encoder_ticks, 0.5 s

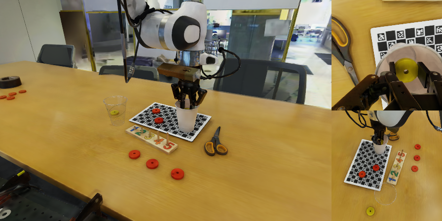R joints -13 33 -4 -104 3 138 -2, 622 -186 96, -1 1 -100, 28 96 0, 37. Camera -3 -359 407, 83 34 -44, 38 -92 0
1899,2426,2001,862,2082,3622,2022,37

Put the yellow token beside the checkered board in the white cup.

1901,2405,1999,861,2080,3602,2024,52
